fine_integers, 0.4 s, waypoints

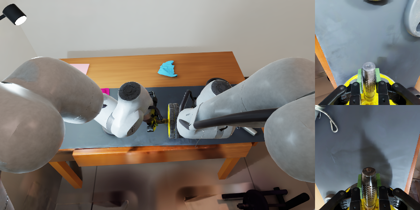R 533 -154 75, 30 11 -95, -95 -4 -31, 26. L 529 19 79, 31 -19 -93, 95 3 31, 25. Camera -2 -2 859, 63 1 -78, 0 -100 -1
53274,-15418,7513,-20637,19544,-2100,2565,52940,1917,7927,19670,19619,1213,2535

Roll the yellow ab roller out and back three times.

58879,-15275,5227,-20529,19436,-2293,5,58459,2049,6009,19570,19499,1366,0
